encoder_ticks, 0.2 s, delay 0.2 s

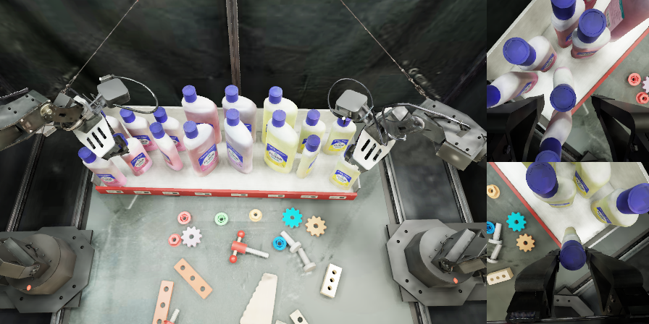R joints -47 -25 32 1 63 -8, 210 -263 194, 20 26 -95, 78 -63 0, 30. L joints 53 -23 28 -4 64 18, 250 276 203, 23 -27 -93, -77 -64 0, 54. Camera -140 -20 875, 44 1 -90, -1 -100 -2
1510,1768,2414,2065,2767,1961,30,2651,1790,2372,2003,2772,2250,54

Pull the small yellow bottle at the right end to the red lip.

1513,1765,2432,2067,2744,1955,0,2646,1803,2395,2002,2747,2251,54
